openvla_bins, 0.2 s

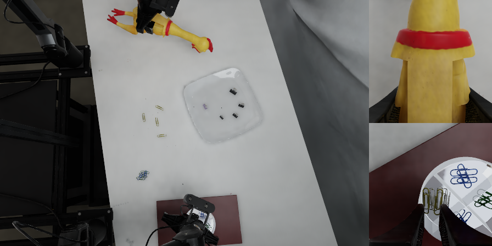R 16 304 661, 0 20 98, 92 39 -8, 15. L -104 -331 709, 0 19 98, -32 93 -18, 54. Camera 757, 0 -19 -98

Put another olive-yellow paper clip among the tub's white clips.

122 112 124 128 126 119 37 128 128 128 128 128 128 129
